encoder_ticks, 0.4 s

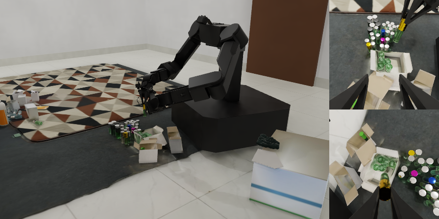R joints -25 27 46 -94 -50 -6 57, 435 -79 246, 34 49 -81, 57 -79 -23, 17. L joints 49 -38 -74 74 51 -38 -18, 455 97 264, 16 -76 -64, -97 -25 5, 49. Camera 954 1681 879, -33 -88 -34, -94 35 0
1761,2361,2574,984,1477,1977,2695,17,2605,1611,1207,2891,2629,1610,1838,49

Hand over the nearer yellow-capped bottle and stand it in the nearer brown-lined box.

1697,2373,2615,1066,1450,2198,2646,11,2638,1649,1191,2844,2538,1499,1940,50
